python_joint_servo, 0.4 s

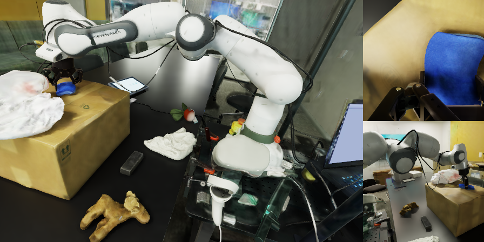R joints -6 65 28 -47 -33 117 -127, 842 76 276, 21 -6 -98, -58 -81 -7, 62. Camera 185 661 647, 16 -84 -52, -95 -28 16
arm.servo_j([-0.098, 1.128, 0.482, -0.815, -0.570, 2.047, -2.211])
arm.gripper.move(0.062)

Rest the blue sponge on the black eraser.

arm.servo_j([-0.166, 0.982, 0.504, -1.025, -0.566, 2.093, -2.177])
arm.gripper.move(0.022)
